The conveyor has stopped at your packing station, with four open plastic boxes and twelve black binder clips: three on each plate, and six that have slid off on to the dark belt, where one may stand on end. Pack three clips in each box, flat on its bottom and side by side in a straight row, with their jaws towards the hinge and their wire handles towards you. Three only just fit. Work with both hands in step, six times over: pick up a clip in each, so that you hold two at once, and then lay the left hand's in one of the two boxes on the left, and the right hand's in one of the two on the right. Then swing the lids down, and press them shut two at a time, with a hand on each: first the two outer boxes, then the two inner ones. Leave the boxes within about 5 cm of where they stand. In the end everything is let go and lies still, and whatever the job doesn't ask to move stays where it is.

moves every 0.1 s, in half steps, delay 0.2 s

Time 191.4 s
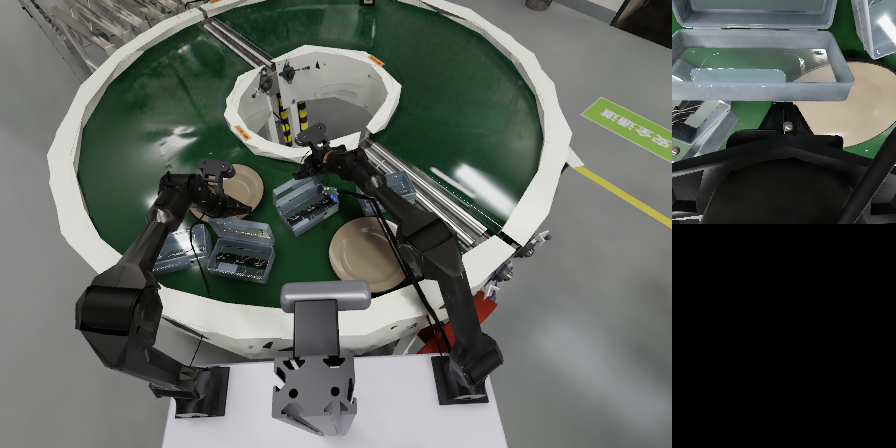C558 R475685420449562560422496438000 L427687378507592540402500517000

R535522444477502481500 L485516435478504505500
R530528447475502481500 L485526437478504505500
R530534449475502479500 L485532435478504505500
R528540453475502479500 L487540439476504507500
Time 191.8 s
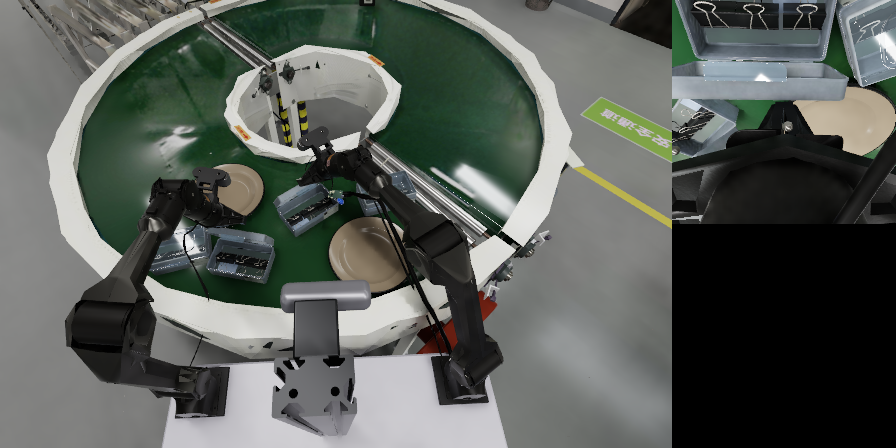C558 R480685412455572553422497438000 L426687368506594533402501517000

R526542455475502479500 L487544441476504507500
R524544459475502479500 L486552445476504507500
R524546463475500479500 L486556449476502507500
R522556467475500477500 L488558455476502507500
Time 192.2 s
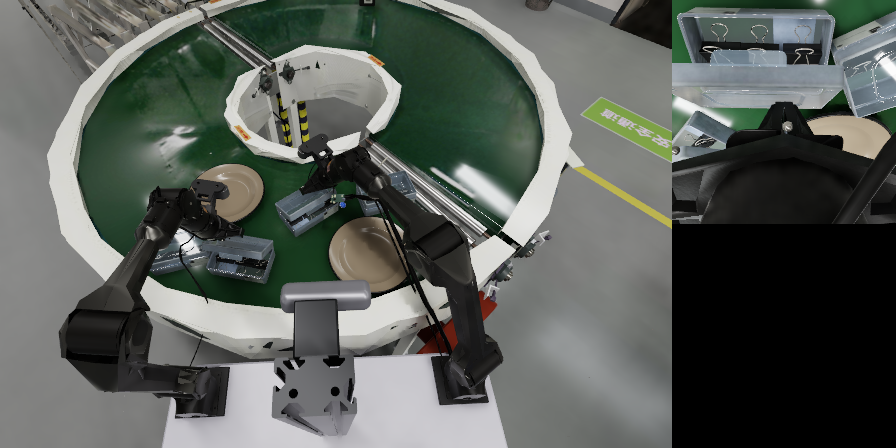C558 R483689405462581544421497438000 L424691360505597525402501518000

R522564467475502477500 L488556463478502505500
R519564471477502479500 L489554471480502505500
R517560475479502479500 L491554476480502505500
R517554481483502483500 L493552480484504505500
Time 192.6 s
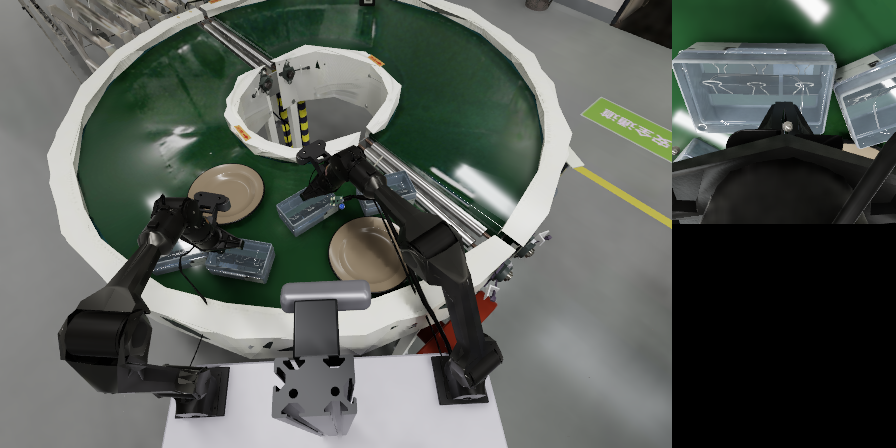C558 R484695401468588536422497438000 L423696355504598518402500518000

R519550483487502487500 L493550480486502503500
R519548483490502490500 L493546482488502503500
R519546483492502492500 L495540482486502503500
R519542485492502492500 L495538482486504503500
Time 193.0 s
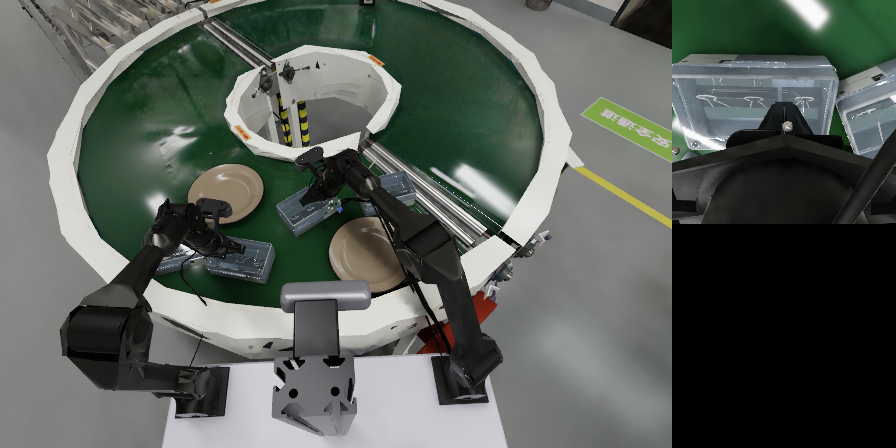C558 R485700399472591531421497438000 L423701354503599516402500518000

R517532487494502492500 L495534482486504503500
R519536485492502492500 L495532482488504503500
R519542483490502492500 L495530484488504503500
R519544483490502490500 L495530482488504503500
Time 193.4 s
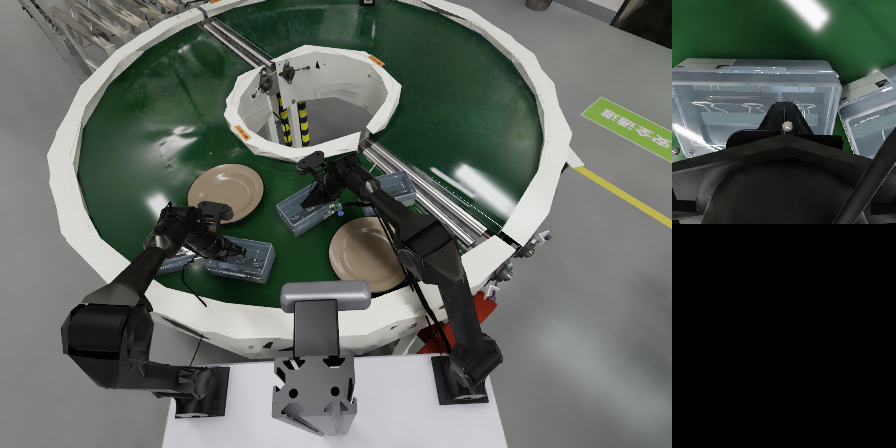C558 R485703399472590532421497438000 L423703353503599516402500517000

R519542483488502489500 L495530482486504503500
R519542481488502489500 L495530482486504503500
R521542481488502489500 L495530482486504503500
R521542481488502489500 L495530482486504503500
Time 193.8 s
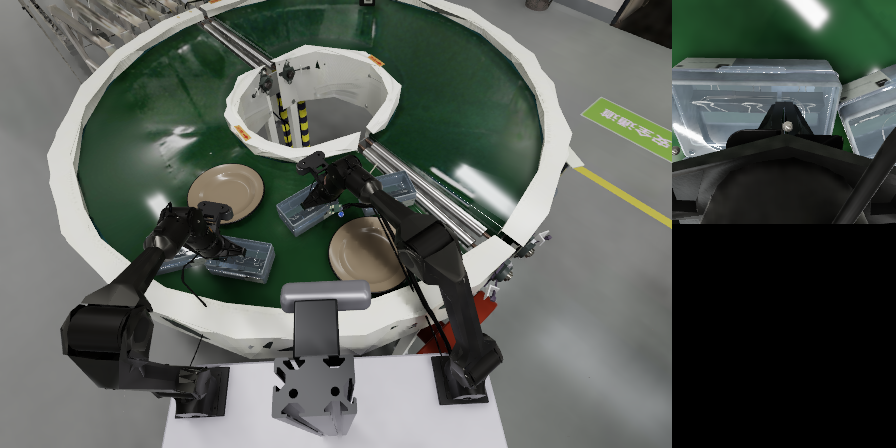C558 R485703399471590533421497438000 L423703353503599517402500517000

R521542481489500487500 L495528482486504503500
R519540481489500487500 L497528484488502503500
R519540481488500489500 L497528484488502503500
R517538481488500489500 L497526484488502501500
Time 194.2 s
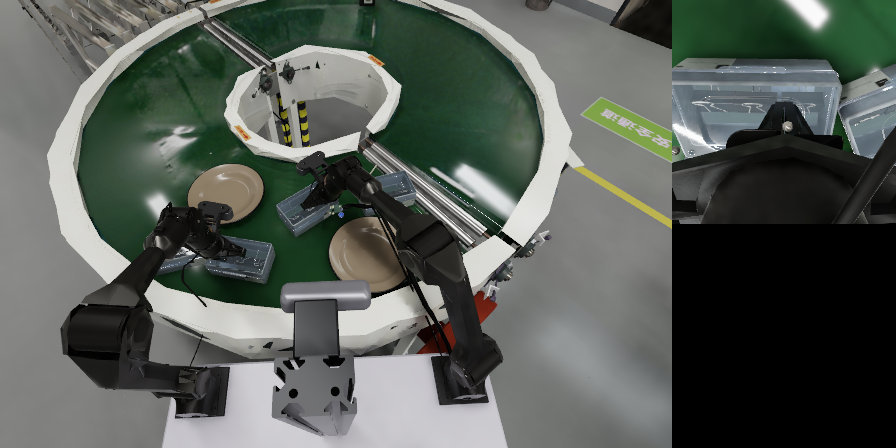C558 R485703399471589534421498438000 L423703353503599517402500518000

R515536483488500491500 L495526484488502501500
R515536483486500491500 L495526484488502503500
R515536483486500491500 L495528484488502503500
R515532485488500491500 L495526484488502503500
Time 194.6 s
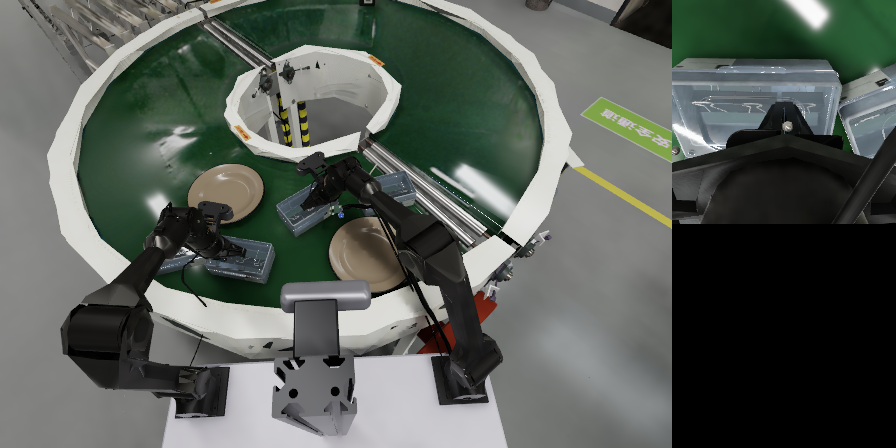C558 R485703399471589534421498438000 L423703353503599517402500518000

R513532485488500491500 L497526484488502501500
R513534485488500491500 L497528484488502501500
R513532485488500491500 L497528484488502501500
R513532485488500491500 L495526484488502503500
R513532485488500491500 L495528484488502503500
R513532485490500494500 L497528484488502503500
R513532487490500494500 L497526484488502501500
R513534487490500494500 L495526484488502501500
R513534487488500491500 L495528484488502501500
R511506488488500491500 L497510486488502503500
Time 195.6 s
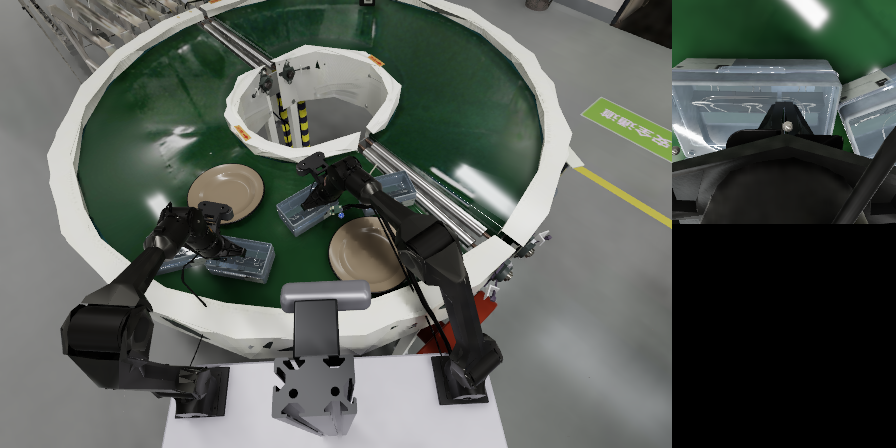C558 R485703399471590534421498438000 L423703353503599517402500518000

R506480494490500494500 L496492490488502503500
R506458492494500496500 L496470490488500503500
R504438496500500500500 L495448488490500502500
R498408506517502513500 L496424492502498500500
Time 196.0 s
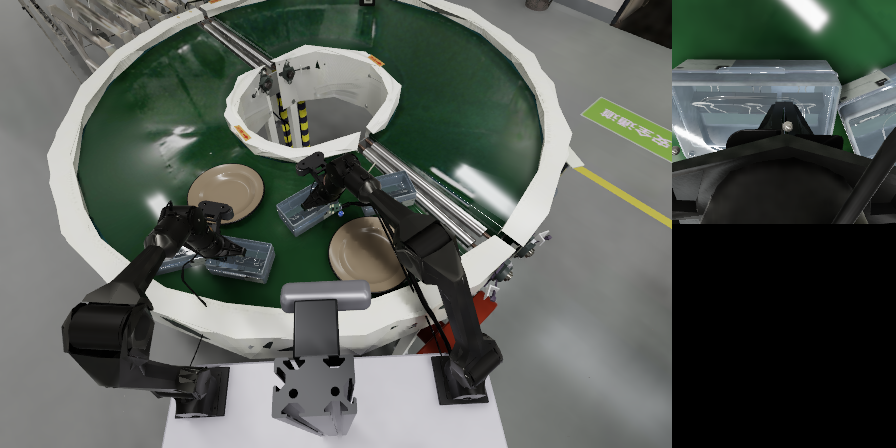C558 R486703397475592529421498438000 L423703353503599515402500519000

R491380514531502523500 L498410494512498499500
R498364508535502526500 L498412494522498499500
R504358502531502523500 L498420494526498499500
R521382483529502519517 L498438492526496497517
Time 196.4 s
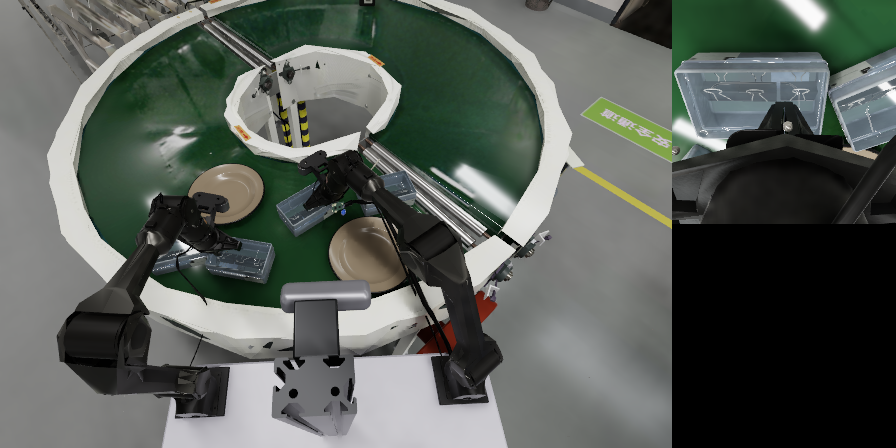C558 R488697395475592530421498439000 L422693353502598517402499519000

R535406470529504519517 L496452490526494497517
R540426466529504519512 L496466492526494497512
R540430468531504521530 L494470494528492495530
R541430470531504521530 L494472496530492495529
